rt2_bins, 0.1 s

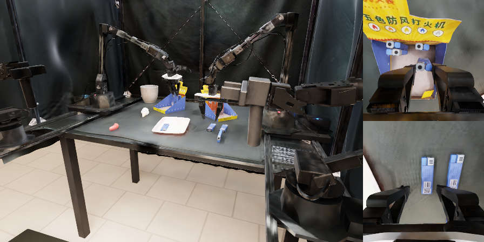R -60 -180 53, -2 2 -100, -1 -100 -2, 45. L 194 94 102, 29 -18 -94, -49 -87 2, 24. Camera -979 -378 350, 89 33 -32, 35 -94 0

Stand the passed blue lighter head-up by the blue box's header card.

0 128 128 127 128 128 127 62 128 128 127 128 128 128 255
